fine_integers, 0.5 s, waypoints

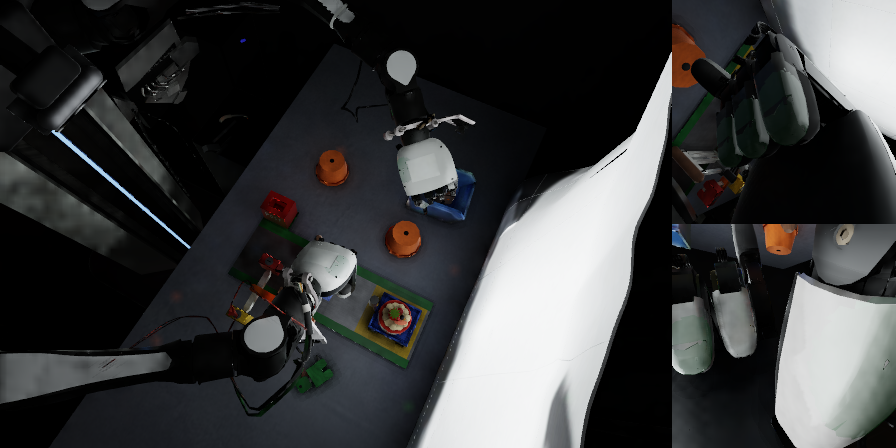R 469 18 130, -32 2 -95, -5 -100 -1, 84, tips 30 126 74, 32 17 82, 22 75 8, 38 73 -4, 53 71 -16. L 550 290 142, -4 -4 -100, 67 -74 0, 29, tips 27 -101 79, 26 -46 81, 19 -74 16, 35 -73 4, 52 -73 -8. Camera 571 -108 850, -18 32 -93, 87 49 0
46937,1762,13030,-30828,676,4994,8391,3008,12575,7427,3154,1681,8237,2179,7499,830,3812,7272,-435,5326,7067,-1618,54957,28998,14177,29092,11292,-787,2868,2680,-10063,7899,2617,-4557,8087,1902,-7372,1596,3549,-7333,421,5165,-7311,-760

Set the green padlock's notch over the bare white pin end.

51406,-8401,12688,-30297,4390,4322,9269,2981,12707,7416,3112,1497,8238,2179,7499,830,3814,7273,-432,5326,7067,-1618,54962,28984,14193,29091,11270,-808,3359,2680,-10053,7899,2619,-4641,8060,1902,-7372,1596,3551,-7333,424,5164,-7311,-761
